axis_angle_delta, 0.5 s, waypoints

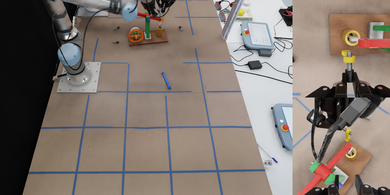R 473 -56 242, 19 41 -89, 71 -68 -16, 31. L 553 67 184, -13 3 -99, -98 -14 13, 13. Camera 426 -1138 1018, 0 51 -86, 100 -1 0

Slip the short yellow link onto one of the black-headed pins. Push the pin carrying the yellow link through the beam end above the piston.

right position: -7.6 4.3 1.2; rotation: -0.29 0.02 -0.96 38.0; gripper: 3.0
left position: -2.6 0.0 -0.2; rotation: -0.62 0.78 0.04 9.0; gripper: 0.0
